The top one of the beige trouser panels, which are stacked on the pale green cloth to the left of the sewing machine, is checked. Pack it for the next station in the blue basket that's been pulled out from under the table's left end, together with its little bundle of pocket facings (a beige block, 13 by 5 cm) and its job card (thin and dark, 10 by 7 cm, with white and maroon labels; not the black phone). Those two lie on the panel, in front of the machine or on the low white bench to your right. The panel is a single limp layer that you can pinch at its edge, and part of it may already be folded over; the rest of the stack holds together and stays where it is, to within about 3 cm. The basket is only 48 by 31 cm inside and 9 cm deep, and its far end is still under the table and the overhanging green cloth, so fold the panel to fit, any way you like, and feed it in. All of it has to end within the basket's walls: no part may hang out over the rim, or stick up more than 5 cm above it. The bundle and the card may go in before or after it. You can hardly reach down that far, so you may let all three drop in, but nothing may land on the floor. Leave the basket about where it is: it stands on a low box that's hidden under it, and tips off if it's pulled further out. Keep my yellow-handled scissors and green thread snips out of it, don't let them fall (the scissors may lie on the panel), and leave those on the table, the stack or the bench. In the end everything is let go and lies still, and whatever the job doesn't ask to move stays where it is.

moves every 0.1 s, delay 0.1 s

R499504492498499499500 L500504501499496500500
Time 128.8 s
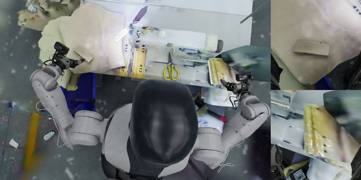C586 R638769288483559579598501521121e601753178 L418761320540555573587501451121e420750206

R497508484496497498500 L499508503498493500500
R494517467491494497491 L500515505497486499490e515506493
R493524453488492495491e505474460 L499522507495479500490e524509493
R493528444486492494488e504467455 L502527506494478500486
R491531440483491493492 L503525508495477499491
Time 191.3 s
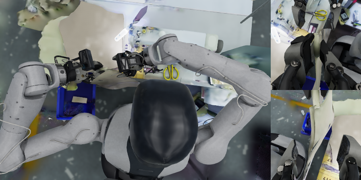C586 R478702284414547480477499597070e601656261 L470690280579556526531500405008e385679201

R487508496e485491501
R495505500501500499460
R499502500501501499460
R500500501501501499460
R501500500500500500464
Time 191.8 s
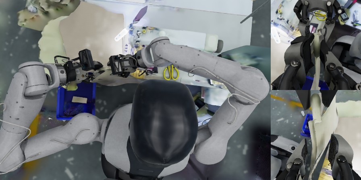C586 R473705282414547480477499597031e596655262 L470690280579556526531500405008e385679201

R501500500500500500476
R501501500500500500492
R500501499
hold
hold
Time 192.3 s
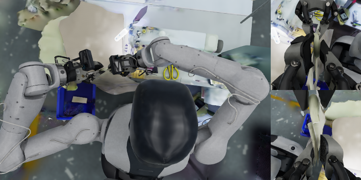C586 R473704283414547480477499597005e596655262 L470690280579556525531500405008e385679201

hold
hold
hold
hold
L499500501500500500514
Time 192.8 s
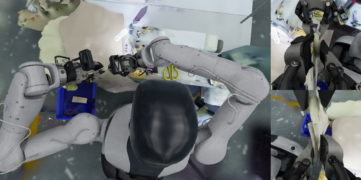C586 R473704283414547480477499597005e596655262 L470690280579556525531500405008e385679201

L499500501500500500511
L499500501500500500509
R500500497 L499500502
R500500497 L499500502
R500500496 L498500501
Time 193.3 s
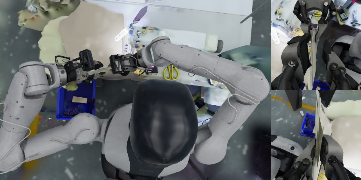C586 R473705283414547481478498598005e596655262 L470690280579556525530500405017e385679201

R499500496 L495497500500499500518
R499500496 L491494500500499500518
R499500496 L481501499501499500525
R499501494 L473509498501498500518
R499500494 L468521498499497502525e506515481
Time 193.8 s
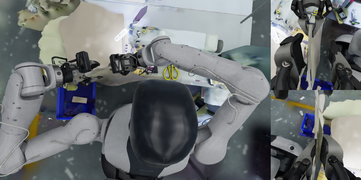C586 R473705284414548482478498598005e596655262 L466690278580555524528500404041e386680198

R499499493 L466528497498497505518e504519485
R497497492 L474530499498498506514
R497496494 L481529501498499507507
R499498500 L491520500498501505500
L496512500498500504500e497508505
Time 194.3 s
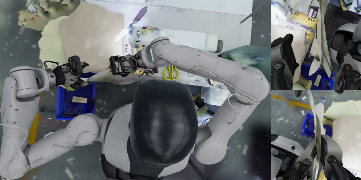C586 R473705282414548480477499597002e596655262 L453703278573563524531501405065e388685192

L500506500499500502460e498508505
L503500499500501499460
L502500499500501499460
L501500499500501500466
L501499500500500500478
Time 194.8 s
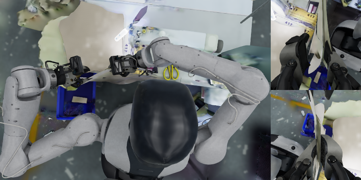C586 R473705282414548480477499597002e596655262 L452706278572566523531500405016e388686193

L501499499500500500491
L501500499500500500491
L501500499500500499491
hold
hold
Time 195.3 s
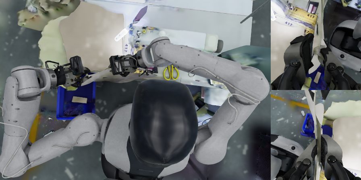C586 R473705282414547480477499597002e596655262 L453705277572566523531500405009e388686193

hold
hold
hold
hold
hold
L500500500500500500521
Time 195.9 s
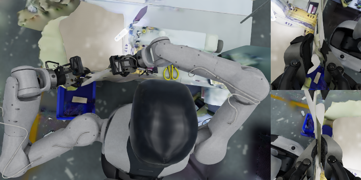C586 R473705282414547480477499597002e596655262 L453705277572565523531500405009e388687193

L500500500500500500521
L499500500500500501516
hold
hold
hold
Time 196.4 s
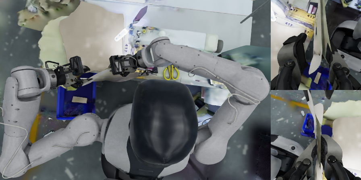C586 R473705282414547480477499597002e596655262 L453705277572565523531500405029e388687193

hold
L501504501500501497500
L501507501501501494500
L501510500502501492500
L502512500503501490500e504547499
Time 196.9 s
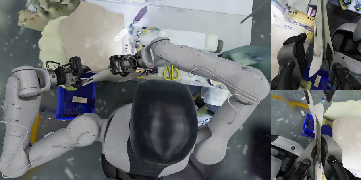C586 R473705282414547480477499597002e596655262 L453707278575561523530499404029e388689192

L503509500503501492500
L502506501502501494500
R499498499 L501504500501500497471
R499498500 L500502500501500499471
R499498500 L500501499500500500483
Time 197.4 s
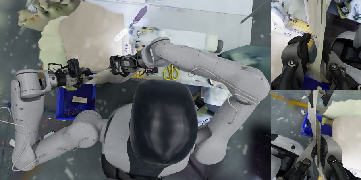C586 R473705282415548480477499597002e596655262 L454711278582552524529499404009e390704193

hold
hold
hold
hold
hold
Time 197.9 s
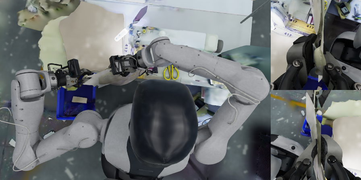C586 R473705282414548480477499597002e596655262 L454711278582552524529499404001e390705193

hold
hold
hold
hold
hold
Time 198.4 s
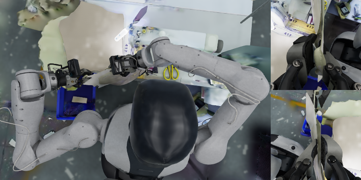C586 R473705282414548480477499597002e596655262 L454711278582552524529499404001e390705193

hold
hold
hold
hold
hold
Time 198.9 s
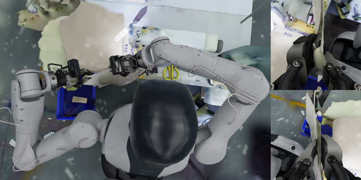C586 R473705282414548480477499597002e596655262 L454711278582552524529499404001e390705193

hold
hold
hold
hold
hold
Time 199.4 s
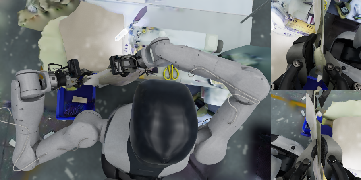C586 R473705282414548480477499597002e596655262 L454711278582552524529499404001e390705193

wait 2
L500497500
L500495500
L501496501
L501497501
L501498500
L501498500
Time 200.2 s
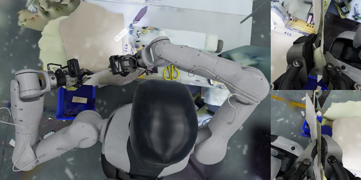C586 R473704282414547480477499597002e596655262 L453710278581553524529499404001e390704193

L501498500
L501498500
L501498500
L501498500
L501498500
L501498500
L501498500
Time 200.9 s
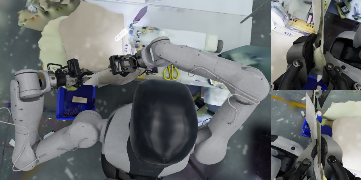C586 R473704282414547480477499597002e596655262 L453710278581553524529499404001e389704193

hold
hold
hold
hold
hold
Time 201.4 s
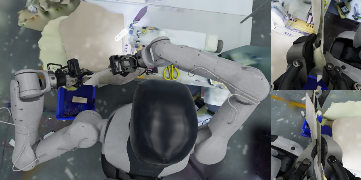C586 R473704282414547480477499597002e596655262 L453710278581553524529499404001e389704193

hold
hold
hold
hold
hold
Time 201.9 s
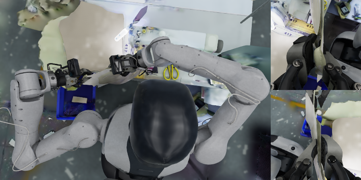C586 R473704283414547480477499597002e596655262 L453710278581553524529499404001e389704193

hold
hold
hold
hold
hold
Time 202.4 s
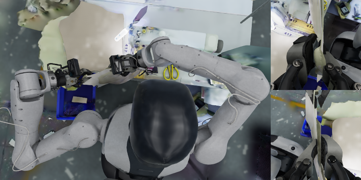C586 R473704283414547480477499597002e596655262 L454710278582553524529499404001e389704193

hold
hold
hold
hold
hold
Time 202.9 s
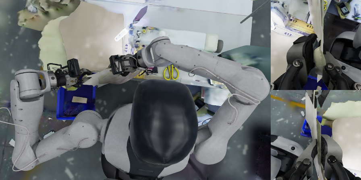C586 R473704283414547480477499597002e596655262 L454710278582553524529499404001e389704193

hold
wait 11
R500501499500500499535
R500501499500500499535
R499500498500500500525 L498503501
R499499500500500501507 L498504501
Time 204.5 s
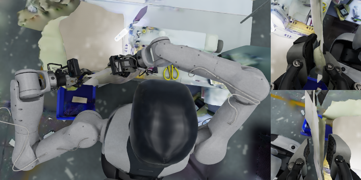C586 R473705282415548480477499597033e596654262 L454709278582551524529499404001e389704193

L498503500
hold
hold
hold
R509498502500501498507 L491500499500495501499
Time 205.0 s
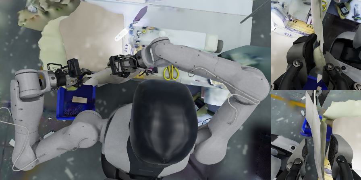C586 R473705282414548480477499597036e596654261 L454710278582552524529499404001e390705192

R517497503500503497507 L483499498500491501499
R537495508501506493522 L466496495499481501499
R554494510502509490519 L451495493498472502499
R563494512503510489526 L442494491498467503499
R566497509502510489517 L440494490497467503499e538488454
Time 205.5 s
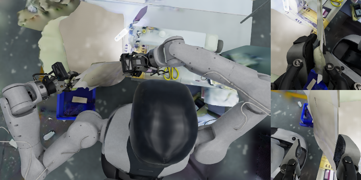C586 R490704285419558488486500599062e606650253 L438708276569555547558498418001e399706179

R567504507501509489517 L441496488497467502499e538481459
R566509504501509490510 L441498487495466502499
R563517501500508490507 L445500485494467501499
R562521498500506490500 L448501483494468501499
R561525497500506491500e532523473 L451504481493467500499e535472477
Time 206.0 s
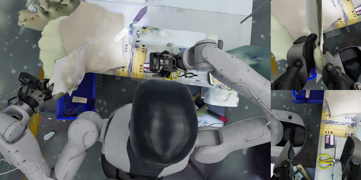C586 R523710288432573500500500600084e623650235 L408707270529562573594496466001e417701161

R560525496499506492500e532528473 L454505480492468499499e534465479
R559526495498506492500 L458511476489468498499
R559526496499506491500 L461511475490469497499
R559526495500506491500 L464512474490470497499
R559526495499506492500 L465513474489470496499e513466497
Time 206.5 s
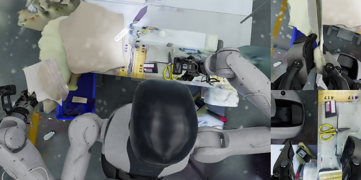C586 R554724286447585505510501599084e636662222 L385712259489573567596490526001e430689154

R558526495499506492500 L466514474489470496499e508463500
R557526496499506492500 L466515473488470496499
R549522497500505493500 L467518471489470496499
R542519498500504494500e508531483 L468522469489470496499
R527512498500503497500e505522489 L471533463490471495499
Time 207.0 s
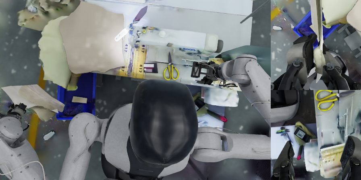C586 R583737284462592508518500598084e643676210 L367720245465586538565493576001e433675155

R516508499500503499500 L474542459490472495499
R508503500 L482551456492476496499
R502500500 L488554456494481497499
R500500500 L495557456497484497499
L498558457498486498499
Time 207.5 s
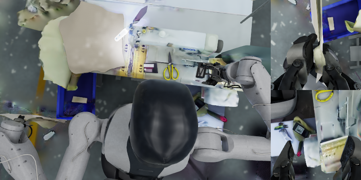C586 R589740284465593509521499598084e644681207 L356743223460591509526502597001e431673156

L502560458498488498499
L503560459499489498499
L505562464500490498499
L506564468501490498499
L509566477503492498499
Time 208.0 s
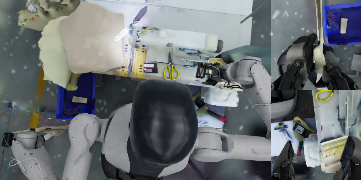C586 R589740283465593509521499598084e644681207 L356774203460592498506504600001e436685153

L511567483505493499499
L513568491506495499499
L514568495507495499499e506539505
L515567500507496499499
L515566501507496499499
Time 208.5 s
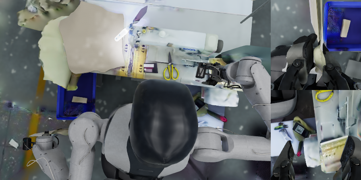C586 R589740283465593509521499598084e644681207 L360807196461592503496495600001e439705154

L514561514509496499499
L512556525510497499499
L509542541511498499499
Re499495501 L506530548510499499499
Re499494501 L502519555510500500499
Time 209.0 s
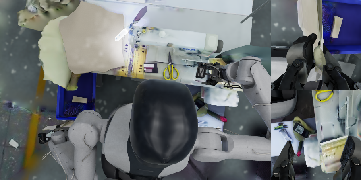C586 R589740283464593509522499598084e644681207 L366834207462591516491479597001e441724161

L501514554510500500499
L501510547508500500499
L500507538506500500499
L500505525504500500499
L499503516503500500499
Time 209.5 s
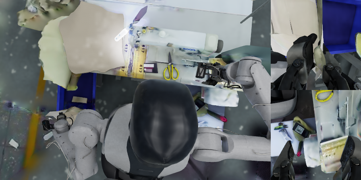C586 R589740283465593509521499598084e644680207 L367840230462588529491466593001e439735169

L499501508
L499499504
L499499501
L499499501
hold
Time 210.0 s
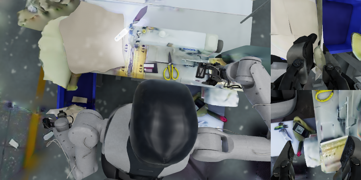C586 R589740283465593509521499598085e644680207 L367840233462587530491464593001e439736170

hold
hold
hold
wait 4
L499500507501501501499
L499499513502502502499
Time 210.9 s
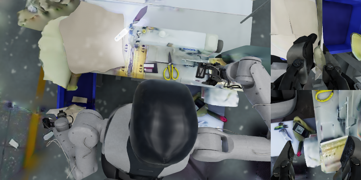C586 R589740283465593509521499598085e644680207 L367840233462587531491464593001e438736171

L499499529505503503499
L500499540507503504499
L501499548508503504499
L501500548508503503499
L501501544507502502499
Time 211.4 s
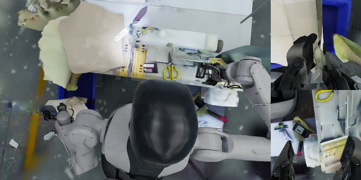C586 R589740283465593509521499598084e644680207 L366839250458581541498454589001e438741176

L501501539506500501499
L502501527505500500499
L502501518503500499499
L500504502
L500505495499500500499
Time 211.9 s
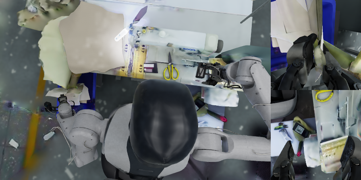C586 R589740283465593509521499598085e644680207 L366839264457577548499447585001e436746182

L500511480497500500499
L499514471496500500499
L499515460494500500499
L500513457494500500499
L500509457494500500499
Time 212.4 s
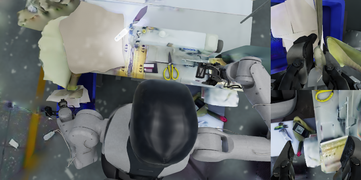C586 R589740283465593509521499598084e644680207 L366844253457579544500451587001e436744180

L500505459494499499499
L500502470496499499499
L501501481
L501501491
L501501495
